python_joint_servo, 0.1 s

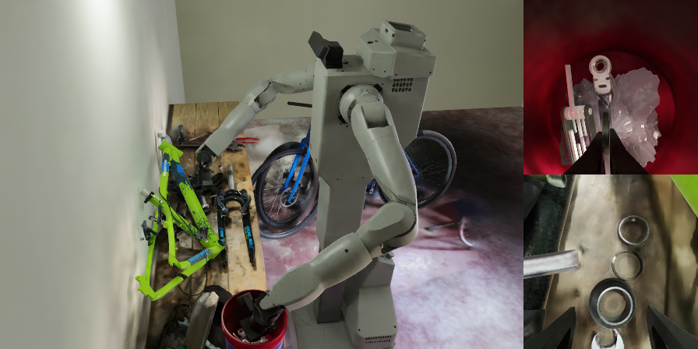R joints -57 -40 89 75 -23 -5 46, 596 -93 42, 1 59 -81, 99 12 9, 56. L joints -5 76 -17 -71 14 1 61, 457 666 94, 19 -28 -94, -89 -45 -5, 6. Camera 534 1576 1332, -9 -82 -56, -99 11 0
right.servo_j([-0.999, -0.702, 1.561, 1.308, -0.409, -0.091, 0.800])
right.gripper.move(0.056)
left.servo_j([-0.081, 1.319, -0.289, -1.244, 0.248, 0.024, 1.056])
left.gripper.move(0.006)

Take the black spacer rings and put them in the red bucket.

right.servo_j([-0.985, -0.668, 1.561, 1.250, -0.421, -0.085, 0.806])
right.gripper.move(0.057)
left.servo_j([-0.081, 1.319, -0.288, -1.243, 0.249, 0.024, 1.057])
left.gripper.move(0.022)
